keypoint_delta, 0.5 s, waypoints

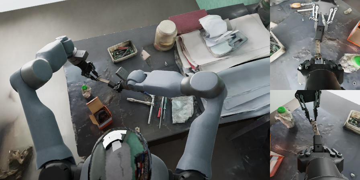R -99 1182 552, -41 87 29, 57 0 82, 34. L -213 1175 603, 43 89 -14, -33 1 -94, 24. Camera 1235, 1 91 41, 100 -1 0

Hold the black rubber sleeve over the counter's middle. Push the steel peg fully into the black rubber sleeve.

R502500502518501526479501470 L509501509503499514491499468
